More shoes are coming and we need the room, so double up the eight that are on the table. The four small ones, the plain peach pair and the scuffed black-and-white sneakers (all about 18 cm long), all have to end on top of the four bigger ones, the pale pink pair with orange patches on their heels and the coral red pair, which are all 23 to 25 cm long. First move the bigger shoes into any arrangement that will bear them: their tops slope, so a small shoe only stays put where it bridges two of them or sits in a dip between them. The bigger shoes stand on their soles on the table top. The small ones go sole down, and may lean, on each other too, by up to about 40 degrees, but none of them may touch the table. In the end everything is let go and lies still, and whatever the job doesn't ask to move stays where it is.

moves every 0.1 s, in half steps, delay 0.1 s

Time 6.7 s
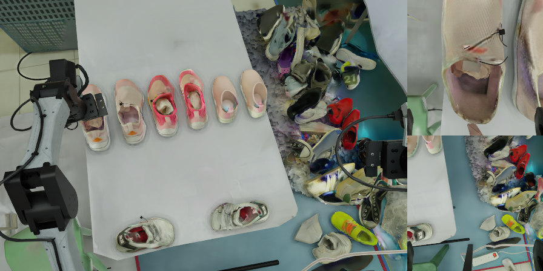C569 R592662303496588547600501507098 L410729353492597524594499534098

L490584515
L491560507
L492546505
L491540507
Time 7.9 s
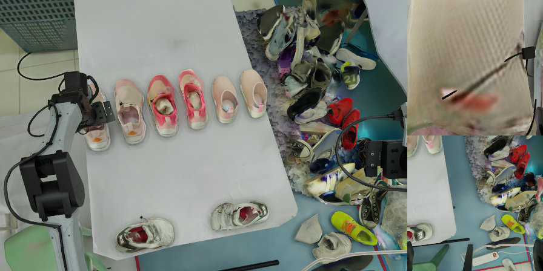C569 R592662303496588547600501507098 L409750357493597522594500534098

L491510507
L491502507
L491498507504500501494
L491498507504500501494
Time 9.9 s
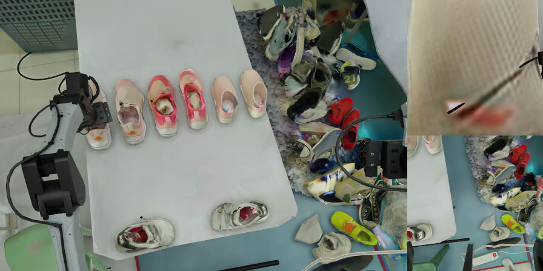C569 R592662303496588547600501507098 L409751358491597523594501534081

hold
L497500497
L495500496
L495500496
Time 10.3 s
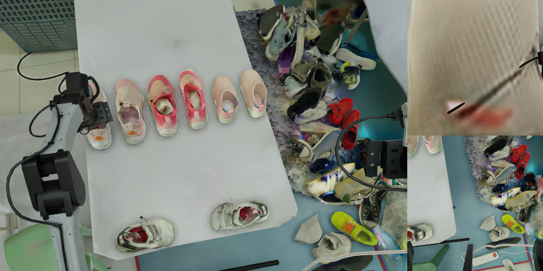C569 R592662303496588547600501507098 L409751358492597523594500534081

L495500496
L495500496
L495500496
L495500496
L497500497
L497500497
L497500497
L497500497
L497500497
L497500497
L497500497
L497500497
L497500497
L497452497504500501500
L496406499508500501500
L497362501512502502500
L503318516521504506500
L507338528524504505500
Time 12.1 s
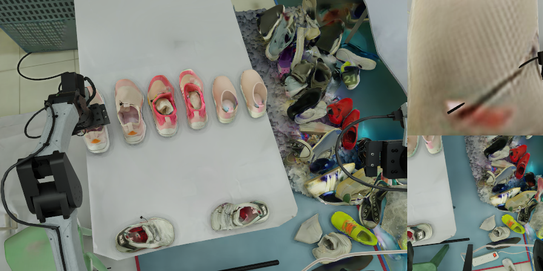C569 R592662303496588547600501507098 L408743354493598519594500534081

L520336527523516507500
L534336519521526508500
L550346508516540508500
L544366521521532508500
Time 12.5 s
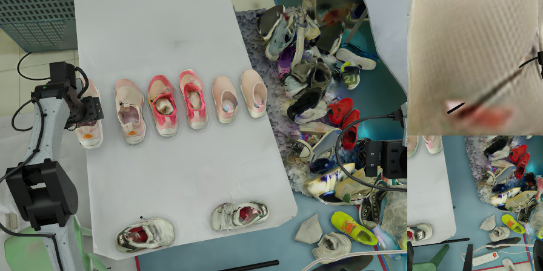C569 R592662303496588547600501507098 L409728352493598521596501526081

L557374519519540507500
L566392507512546507500
L571400499508552507500
L575404500511556506500
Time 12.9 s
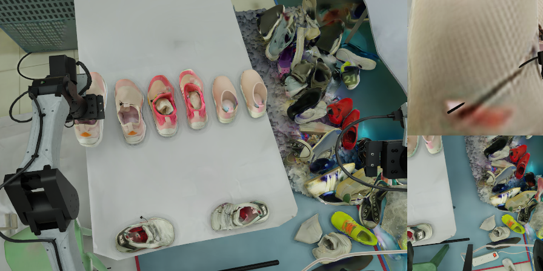C569 R592662303496588547600501507098 L415721350496598519600502507081

L575406500513558505500
L575412498513558505500
L576420492509560503500
L576434486507560503500
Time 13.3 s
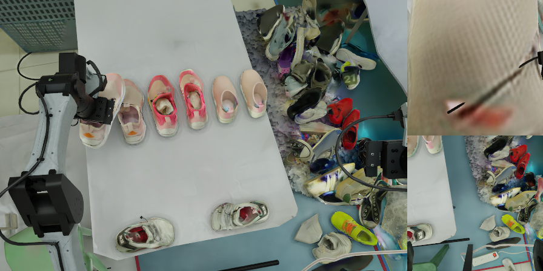C569 R592662303496588547600501507098 L424716347500598518598503480081

L577444484506560500500
L578446480506560500500
L577450476504560500500
L578452474503560497500
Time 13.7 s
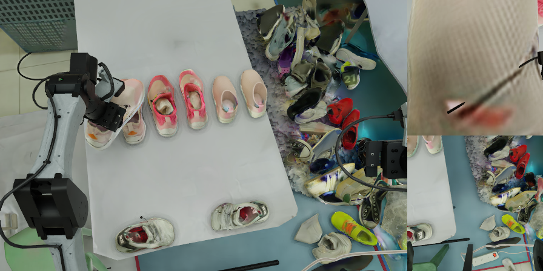C569 R592662303496588547600501507098 L433714344505599515589502454081

L578454474504560495500
L578456474506560496500
L581456472507560494500
L581456471507560494500
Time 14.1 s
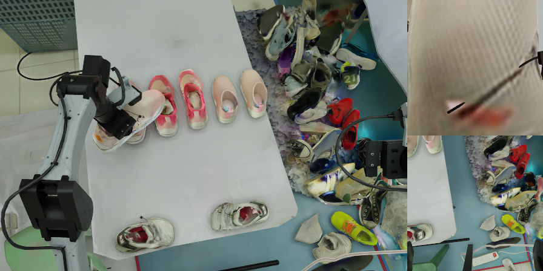C569 R592662303496588547600501507098 L442714340510599510573499431081

L581460471507560492500
L580466470508560490500
L578470467506560489500
L580480470509558488500
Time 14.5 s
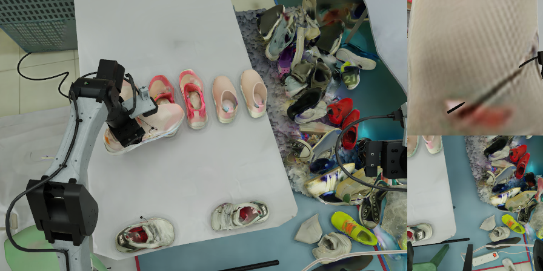C569 R592662303496588547600501507098 L451715335515599504551496414081

L581488471509558486500
L579504472511556487500
L578516474512556485500
L563510479509544486500
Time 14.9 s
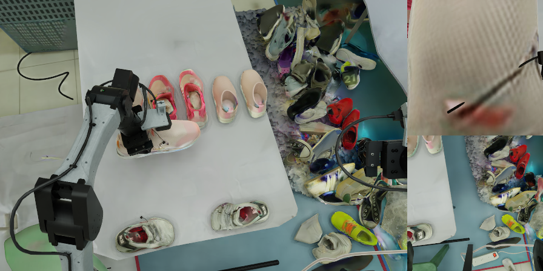C569 R592662303496588547600501507098 L459723330519598500527495404081

L553516484509534488500
L545528493509526488500
L542540490505522491500
L540526489505518493500
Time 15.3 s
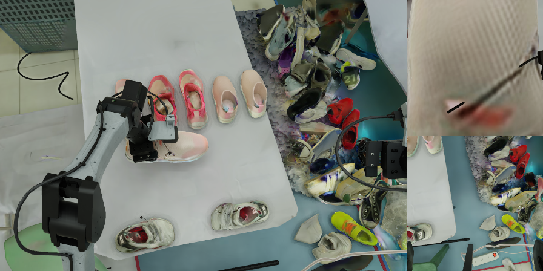C569 R592662303496588547600501507098 L463731328522598500514497401081

L535528492503512493500
L533530493500510494500
L529530496500508494500
L530532494498506495500
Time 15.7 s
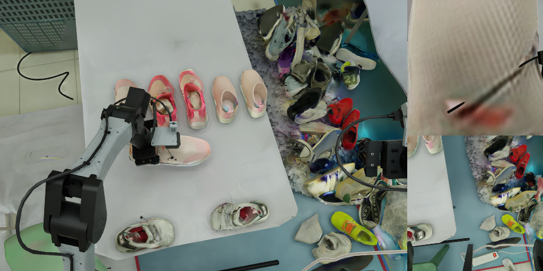C569 R592662303496588547600501507098 L464736328523597502511500401081

L529532492496506494500
L527530491495506496500
L528526493496506494500
L528522493498506495500
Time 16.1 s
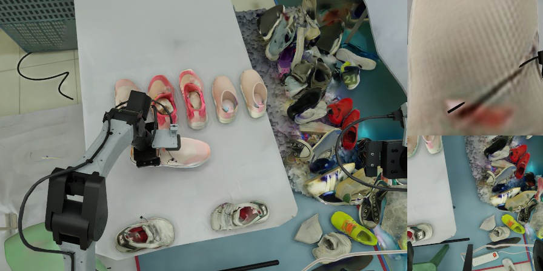C569 R592662303496588547600501507098 L464740328523597502510499401081

L528524493498504495500
L527524491496504494500
L526518493495504496500
L526512493495504496500
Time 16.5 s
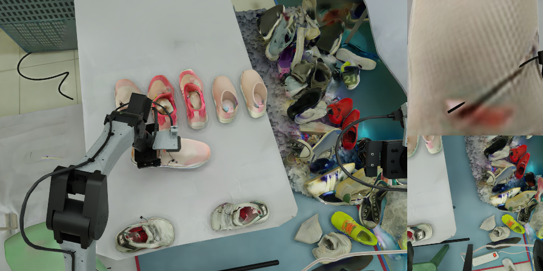C569 R592662303496588547600501507098 L464743328523597502510499401081

L527508495498504495500
L527506495498504495500
L527504495498504495500
L527504495498504495500
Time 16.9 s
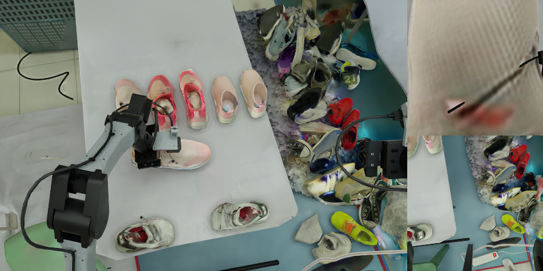C569 R592662303496588547600501507098 L464743328523597502510499401081

L527504495498504495500
L527504495496504494500
L527504495496504494500
L527504495498504495500
L527502495498504495500
L527502495498504495500
L527502495498504495500
L527502495498504495500
L527502495498504495500
L527502495498504495500
L523502496497504497500
L517502500
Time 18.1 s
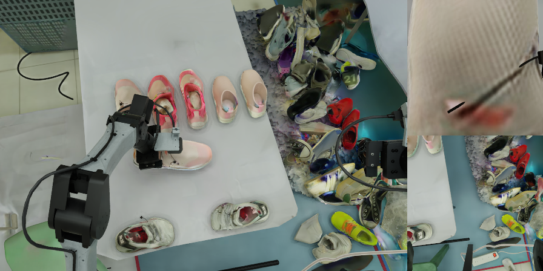C569 R592662303496588547600501507098 L466744327524597500508498400081

L507498503
L504494506
L504490508
L504490508
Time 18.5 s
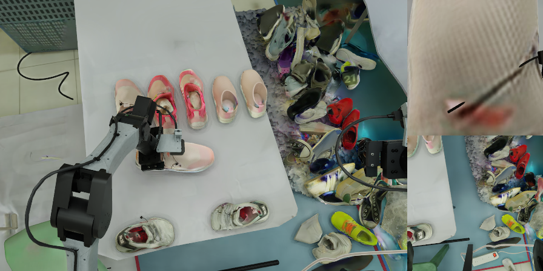C569 R592662303496588547600501507098 L467745326525597499508497400081

L504492508
L504490508
L504490508
L504490508
L504492508
L504492508
L504492508
L504490508
L504496508
L505502508
L504506508
L504510508
L505512508
L504512508
L503516503
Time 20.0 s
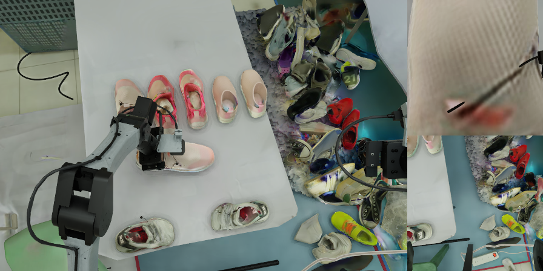C569 R592662303496588547600501507098 L467747327525597500508498400081

L504518501
L502516501
L501518496
L501520496
